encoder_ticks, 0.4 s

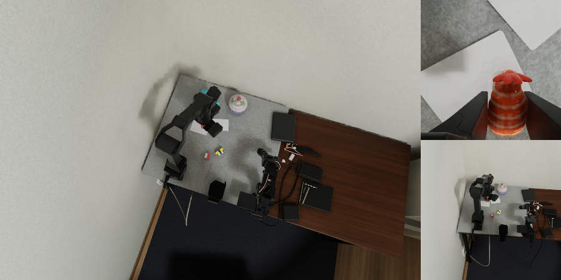R joints -13 92 56 -56 0 17, 249 -57 53, -2 0 -100, -49 -87 1, 18. Camera -168 -199 1183, 30 8 -95, 28 -96 1
1904,3091,2684,1415,2052,2237,18

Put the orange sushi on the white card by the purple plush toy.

1783,3236,2811,1434,2054,2043,0
